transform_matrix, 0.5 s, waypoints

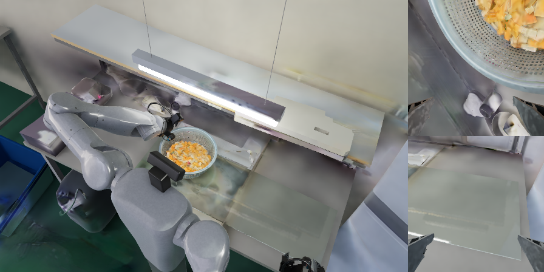R 256 -407 165, 76 28 -58, 36 -93 2, 82. L 444 338 164, 74 8 -67, -63 45 -63, 83. Camera -257 -386 1325, 49 39 -78, 62 -78 0
right matrix: 0.535 0.362 0.763 0.256 0.225 -0.932 0.284 -0.407 0.814 0.019 -0.580 0.165; gripper: 0.082
left matrix: -0.250 -0.630 0.736 0.444 -0.889 0.451 0.084 0.338 -0.384 -0.633 -0.672 0.164; gripper: 0.083

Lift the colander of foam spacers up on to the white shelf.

left matrix: -0.535 -0.338 0.774 0.434 -0.466 0.882 0.063 0.343 -0.704 -0.327 -0.630 0.158
